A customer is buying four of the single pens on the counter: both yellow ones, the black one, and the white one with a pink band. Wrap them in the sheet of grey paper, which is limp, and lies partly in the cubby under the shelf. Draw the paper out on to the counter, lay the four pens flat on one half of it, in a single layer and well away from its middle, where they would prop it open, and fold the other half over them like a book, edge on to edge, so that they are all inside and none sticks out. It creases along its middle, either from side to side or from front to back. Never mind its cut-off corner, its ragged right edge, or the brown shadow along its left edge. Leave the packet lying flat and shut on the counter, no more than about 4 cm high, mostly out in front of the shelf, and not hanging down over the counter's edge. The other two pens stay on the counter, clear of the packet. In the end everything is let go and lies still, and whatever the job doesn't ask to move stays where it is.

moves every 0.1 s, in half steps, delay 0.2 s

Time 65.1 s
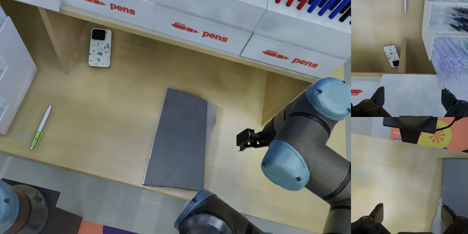C566 R580675302500600500400500508088 L431612361510588547402499521088

hold
hold
hold
hold
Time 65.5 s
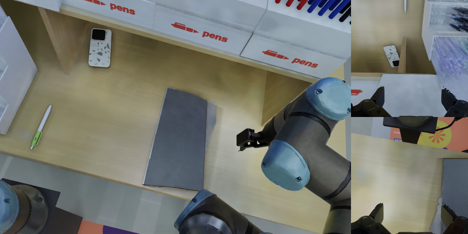C566 R580675302500600500400500508088 L431612361510588547402499521088

hold
hold
hold
hold
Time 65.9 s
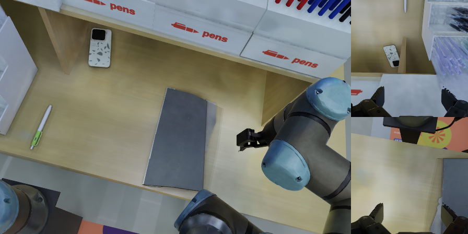C566 R580675302500600500400500508088 L431612361510588547402499521088

hold
hold
hold
hold
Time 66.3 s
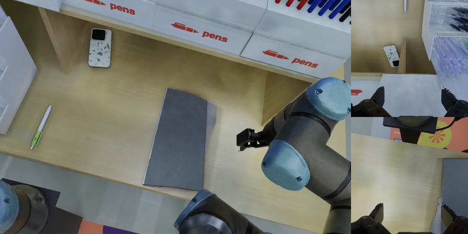C566 R580675302500600500400500508088 L431612361510588547402499521088

done
